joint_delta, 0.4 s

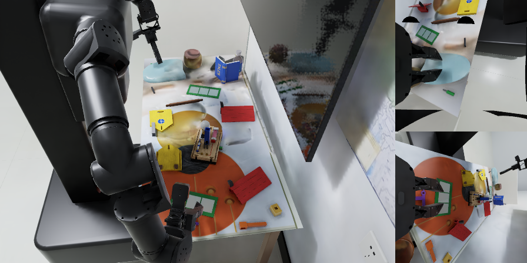R joints -46 -72 126 -71 -40 -51 18, 220 -322 74, 19 72 -67, 96 -26 -1, 40. L joints -89 115 -128 -94 -98 -36 14, 117 602 100, 24 -14 -96, -20 96 -19, 31. Camera 194 -895 1032, 7 70 -71, 100 -9 0

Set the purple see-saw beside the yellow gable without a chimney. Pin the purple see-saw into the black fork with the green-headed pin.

R543518504605461427536501 L511507450575426625594499
